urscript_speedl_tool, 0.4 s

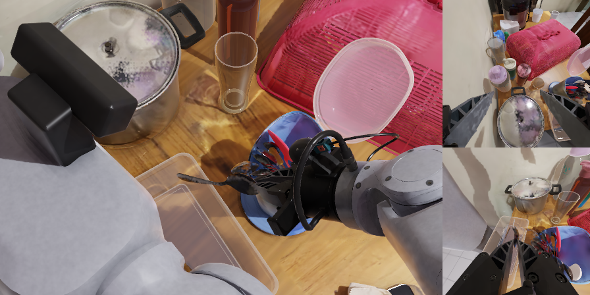R 53 725 315, -63 67 38, 64 17 75, 5. L -121 551 665, 50 82 27, 50 -2 -87, 83. Camera 971, 0 89 45, 100 0 0

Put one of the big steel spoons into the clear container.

speedl(in_tool([-0.115, -0.042, 0.099, -0.17, 0.54, 0.63]), a=5) # right
rq_move(255) # right
speedl(in_tool([0.000, 0.000, 0.000, 0.00, 0.00, 0.00]), a=5) # left
rq_move(0) # left
